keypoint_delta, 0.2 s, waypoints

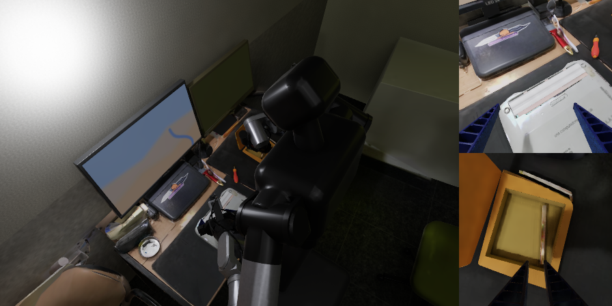R 145 1094 870, 16 89 43, 95 -2 -32, 22. L -65 1027 493, -32 62 71, 91 0 41, 102. Camera 1153, 0 79 62, 100 1 0

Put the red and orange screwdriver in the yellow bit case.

R479493481479506491500505493 L500500500504500502496500498
